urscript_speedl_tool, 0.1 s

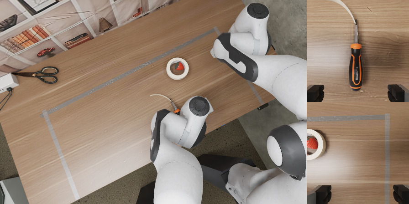R 337 905 433, 1 100 0, 89 -1 46, 76. L 151 980 134, 0 100 0, 89 0 46, 76. Camera 1110, 0 98 21, 100 0 0

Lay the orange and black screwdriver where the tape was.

speedl(in_tool([0.000, 0.000, 0.000, 0.00, 0.00, 0.00]), a=5) # right
rq_move(0) # right
speedl(in_tool([-0.003, 0.000, 0.006, 0.00, 0.00, 0.00]), a=5) # left
rq_move(1) # left
